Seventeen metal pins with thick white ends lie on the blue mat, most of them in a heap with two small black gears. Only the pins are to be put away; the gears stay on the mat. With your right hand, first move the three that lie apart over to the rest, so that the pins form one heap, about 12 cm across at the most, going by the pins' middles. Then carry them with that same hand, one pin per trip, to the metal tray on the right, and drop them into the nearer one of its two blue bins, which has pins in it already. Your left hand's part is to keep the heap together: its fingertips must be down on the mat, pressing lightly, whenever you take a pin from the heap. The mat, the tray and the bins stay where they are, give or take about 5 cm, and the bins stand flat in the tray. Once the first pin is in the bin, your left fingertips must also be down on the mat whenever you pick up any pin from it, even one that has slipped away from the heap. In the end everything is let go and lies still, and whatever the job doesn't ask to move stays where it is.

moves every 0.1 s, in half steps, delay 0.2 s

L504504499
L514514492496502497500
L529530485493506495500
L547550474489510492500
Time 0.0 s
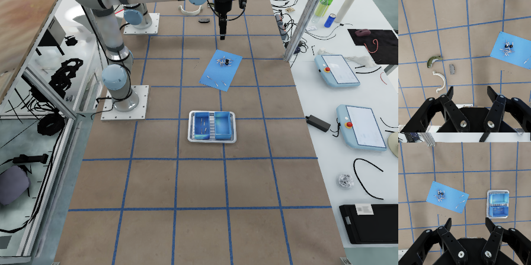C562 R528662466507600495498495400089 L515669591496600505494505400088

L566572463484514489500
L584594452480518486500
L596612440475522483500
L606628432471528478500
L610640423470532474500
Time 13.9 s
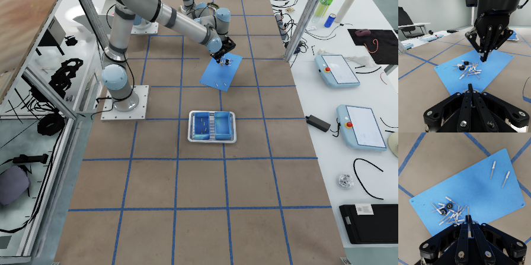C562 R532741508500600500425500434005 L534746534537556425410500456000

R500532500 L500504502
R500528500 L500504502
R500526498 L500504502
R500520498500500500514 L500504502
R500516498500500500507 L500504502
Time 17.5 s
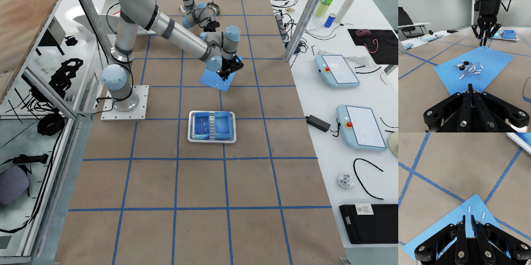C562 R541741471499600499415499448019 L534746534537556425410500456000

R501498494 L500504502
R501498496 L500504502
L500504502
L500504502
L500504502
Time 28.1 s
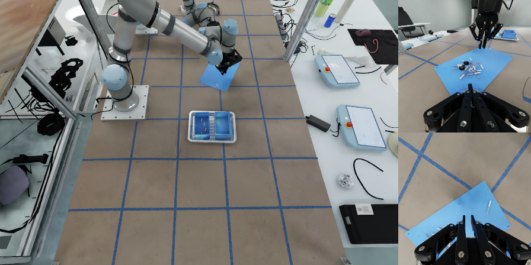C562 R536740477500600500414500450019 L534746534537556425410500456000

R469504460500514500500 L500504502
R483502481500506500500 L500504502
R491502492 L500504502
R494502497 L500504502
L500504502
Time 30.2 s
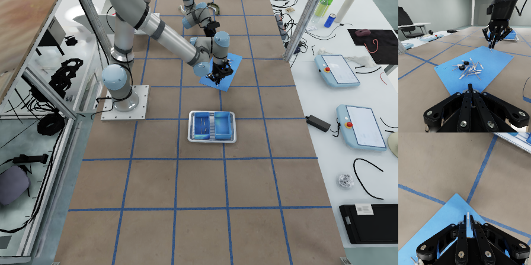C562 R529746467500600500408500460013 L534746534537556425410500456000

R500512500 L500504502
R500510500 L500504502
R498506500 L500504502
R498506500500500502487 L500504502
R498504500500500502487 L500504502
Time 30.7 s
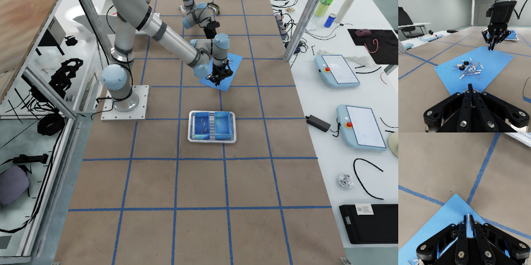C562 R529748467500600500408500460013 L534746534537556425410500456000

R498504500500500502487 L500504502
L500504502
R500492500 L500504502
R500484500 L500504502
R500472500 L500504502
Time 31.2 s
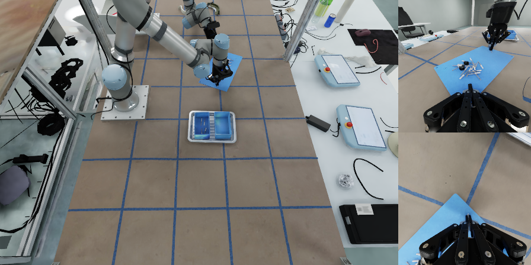C562 R529748467500600500408500460005 L534746534537556425410500456000

R502462500 L500504502
R502454500 L500504502
R502458500 L500504502
R502468500 L500504502
R502478500 L500504502
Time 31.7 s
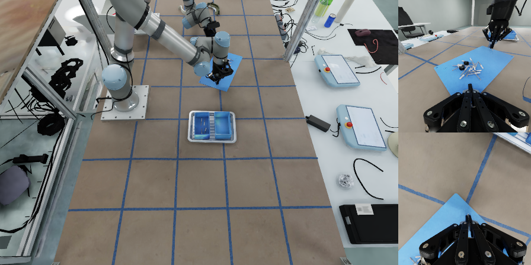C562 R529744467499600500408499460005 L534746534537556425410500456000

R502488500 L500504502
R500492500 L500504502
R500496500 L500504502
L500504502
L500504502
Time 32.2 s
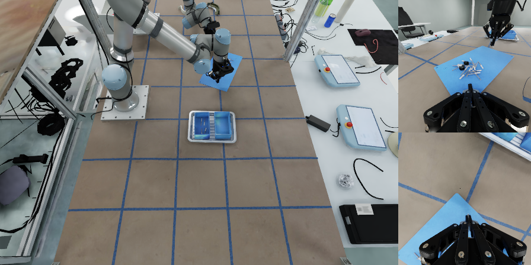C562 R529741467499600500408499460005 L534746534537556425410500456000

L500504502
L500504502
L500504502
L500504502
L500504502
L500504502
R512500514500494500496 L500504502
R544498549500482500496 L500504502
R585496601500464500496 L500504502
R618498656500448500496 L500504502
R633500697500438500496 L500504502
R624504710500436500496 L500504502
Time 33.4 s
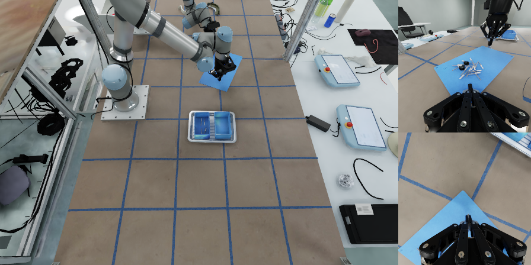C562 R535740474500600499412500452005 L534746534537556425410500456000

R598506685500446500496 L500504502
R563506632500462500496 L500504502
R536506582500478500496 L500504502
R518504544500488502496 L500504502
R509504520 L500504502
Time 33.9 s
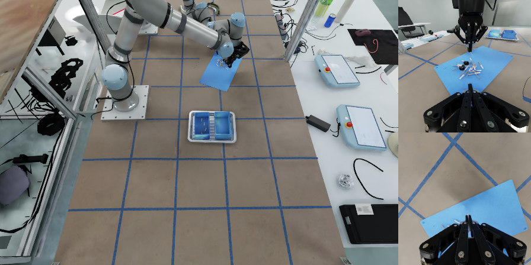C562 R551740500500600500429500430005 L534746534537556425410500456000

R504502509 L500504502
R501502504 L500504502
L500504502
L500504502
L500504502
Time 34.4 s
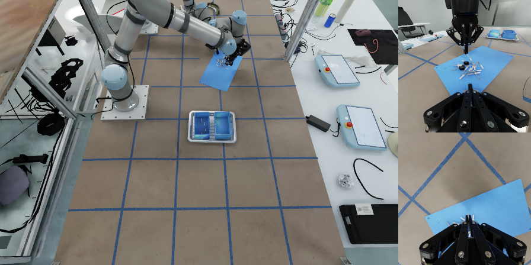C562 R552741503500600499430500428005 L534746534537556425410500456000

L500504502
L500504502
L500504502
L500504502
L500504502
R500512498 L500504502
R500520498 L500504502
R500528498 L500504502
R500534498 L500504502
R500528498 L500504502
R500526500 L500504502
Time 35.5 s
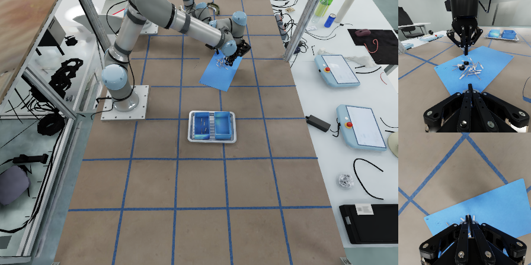C562 R552743503500600499430499428005 L534746534537556425410500456000

R500522498 L500504502
R500518498500500500514 L500504502
R498514498500500500507 L500504502
R498510498500500500507 L500504502
R498506498500500500507 L500504502
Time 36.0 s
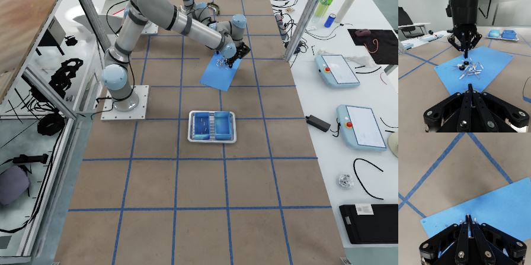C562 R552746503500600499431499428005 L534746534537556425410500456000

R500494498500500500495 L500504502
R500484498 L500504502
R500470498500500500507 L500504502
R500458500500500498507 L500504502
R502450500500502498507 L500504502
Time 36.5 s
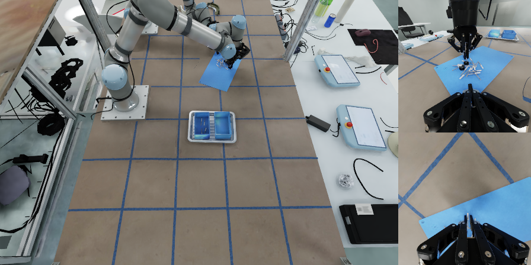C562 R552747503499600499431499428011 L534746534537556425410500456000

R502458500500502498507 L500504502
R502470500 L500504502
R502480500 L500504502
R502486498 L500504502
R502490498 L500504502
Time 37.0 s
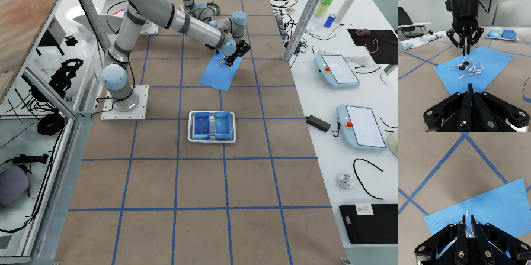C562 R552742503499600499430499428019 L534746534537556425410500456000

R502492498 L500504502
R502492500 L500504502
R502492500 L500504502
R502494500 L500504502
R502494500 L500504502
R502496500 L500504502
R502496500 L500504502
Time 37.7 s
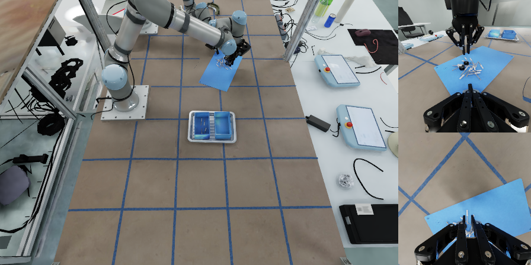C562 R552741503500600499430499428019 L534746534537556425410500456000

R500496500 L500504502
R500496500 L500504502
L500504502
L500504502
L500504502
L500504502
L500504502
L500504502
L500504502
L500504502
R500502502500494500500 L500504502
R501502514500480500500 L500504502
R501502529500460500500 L500504502
R502502547500438500500 L500504502
R501504563500418500500 L500504502
R499506573500404502500 L500504502
R498506579500398502500 L500504502
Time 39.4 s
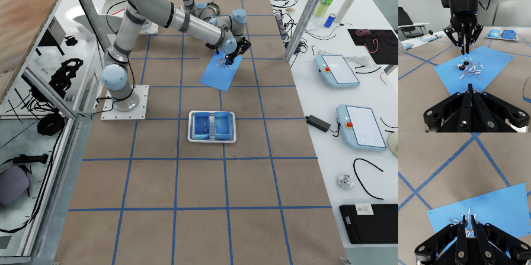C562 R552740506500600499444500417019 L534746534537556425410500456000

R496506577500400502500 L500504502
R496506568500412500500 L500504502
R496506554500432500500 L500504502
R497504536500454500500 L500504502
R498504522500474500500 L500504502
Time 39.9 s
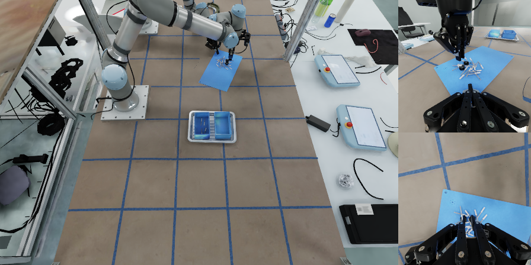C562 R551740517500600500490500400019 L534746534537556425410500456000

R500504512500486500500 L500504502
R499504506500494500500 L500504502
R499504504 L500504502
R499504504 L500504502
R500504502 L500504502
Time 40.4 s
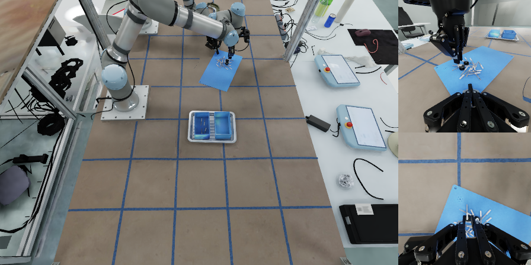C562 R551741519500600500501500400019 L534746534537556425410500456000

R500504502 L500504502
R500504502 L500504502
R500504502 L500504502
R500504502 L500504502
L500504502
L500504502
L500504502
L500504502
L500504502
L500504502
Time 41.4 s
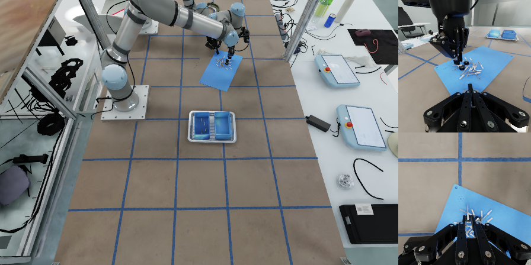C562 R551741520500600500502500400019 L534746534537556425410500456000

R502504498500498500495 L500504502
R500508498500498500495 L500504502
R500518498500498500495 L500504502
R500524498 L500504502
R498524498 L500504502
R498522498 L500504502
R498518498 L500504502
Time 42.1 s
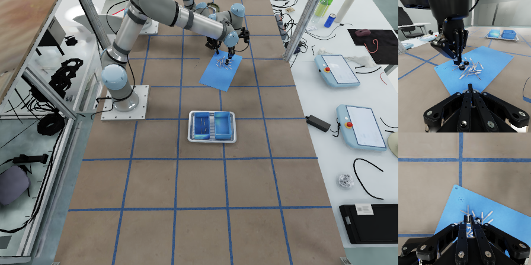C562 R551743520501600500503500400013 L534746534537556425410500456000

R498512498 L500504502
R498510498 L500504502
R498506498 L500504502
R498506498 L500504502
R498504498500502502487 L500504502
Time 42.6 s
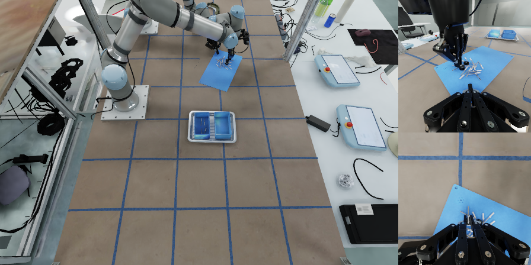C562 R551745520501600500503500400013 L534746534537556425410500456000

R498504498500502502487 L500504502
R498502498500502502487 L500504502
L500504502
L500504502
L500504502
